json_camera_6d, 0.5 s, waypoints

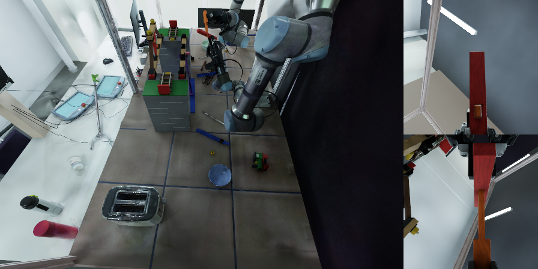R 29 -697 1030, -64 41 -65, 68 -8 -73, 20. L 56 -579 1042, -34 -92 -22, 69 -8 -72, 20. Camera 1019, 1 -57 -82
{"right": {"position": [0.029, -0.697, 1.030], "rotation": [0.350, 0.910, 0.224, 0.682, -0.083, -0.727], "gripper": 0.020}, "left": {"position": [0.056, -0.579, 1.042], "rotation": [-0.637, 0.392, -0.663, 0.693, -0.085, -0.716], "gripper": 0.020}}

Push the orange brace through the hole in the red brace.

{"right": {"position": [0.029, -0.691, 1.029], "rotation": [0.349, 0.910, 0.223, 0.682, -0.083, -0.727], "gripper": 0.000}, "left": {"position": [0.056, -0.579, 1.043], "rotation": [-0.636, 0.392, -0.665, 0.694, -0.086, -0.715], "gripper": 0.000}}
